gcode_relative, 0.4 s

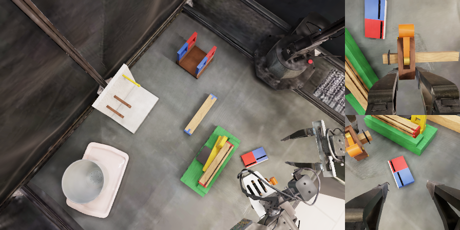R -159 -193 96, 55 57 -61, 68 -73 -6, 57. L -148 -34 105, -7 -17 -98, -94 34 0, 24. Camera 97 35 766, 12 -14 -98, -77 -64 0

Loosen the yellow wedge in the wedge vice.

T1 G91 G1 X26.4 Y16.4 Z10.9 A-2.8 B4.7 C-6.0 S57.3
T2 G91 G1 X-5.1 Y47.2 Z8.5 A2.2 B-0.7 C3.4 S0.0
